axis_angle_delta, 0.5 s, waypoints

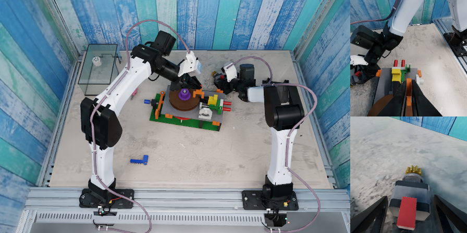R 552 -164 27, 69 49 -54, 58 -82 -1, 62. L 339 -32 265, -13 -85 -52, -99 15 0, 6. Camera -177 29 949, 49 2 -87, 2 -100 -2

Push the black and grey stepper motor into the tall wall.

right position: 0.0 -0.2 -0.1; rotation: -0.44 0.06 -0.90 0.4; gripper: 3.9
left position: 0.0 0.0 0.1; rotation: 0.56 -0.76 -0.34 0.6; gripper: 0.0
